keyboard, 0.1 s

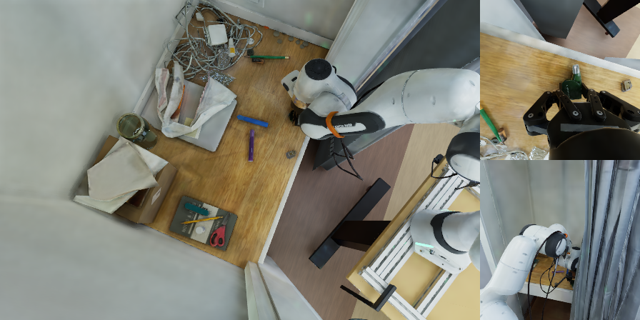R 208 1090 387, -1 100 -2, -12 -2 -99, 48. Camera 1102, 0 98 20, 100 0 0

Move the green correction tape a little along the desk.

> x41
